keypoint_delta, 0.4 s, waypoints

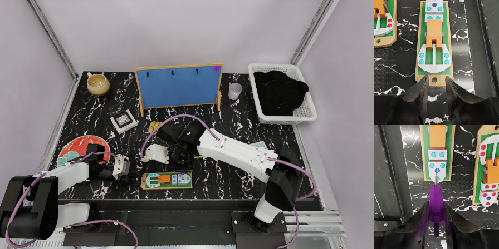R 2 750 286, -26 96 -4, -5 2 100, 16. L -173 839 277, 95 32 3, 3 -1 -100, 22. Camera 889, 2 84 54, 100 -2 0

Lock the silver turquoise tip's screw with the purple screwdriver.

R499512499496501522498499491 L502522507501500500501495509
